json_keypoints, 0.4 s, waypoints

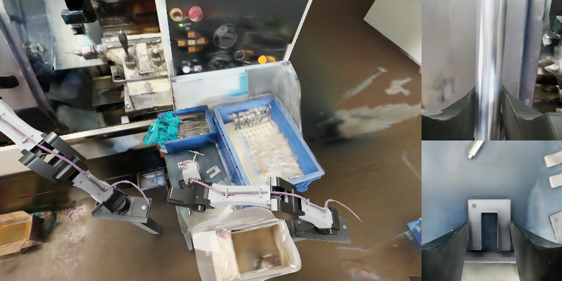R 86 112 131, 59 19 -78, 39 -92 7, 50. L 320 788 558, 89 45 2, 45 -89 -6, 27. Camera -164 41 1043, 48 3 -88, 9 -100 2
{"right": {"points": [15.3, 88.7, 225.3, 72.6, 143.5, 128.7, 100.1, 79.7, 133.9]}, "left": {"points": [212.7, 735.0, 555.1, 330.5, 767.7, 556.4, 309.7, 809.3, 559.3]}}

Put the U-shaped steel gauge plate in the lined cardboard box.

{"right": {"points": [-54.7, 5.0, 342.6, -21.2, 65.4, 243.5, -0.3, 47.8, 243.6]}, "left": {"points": [252.2, 618.8, 550.1, 370.3, 642.3, 550.8, 364.8, 661.5, 549.7]}}
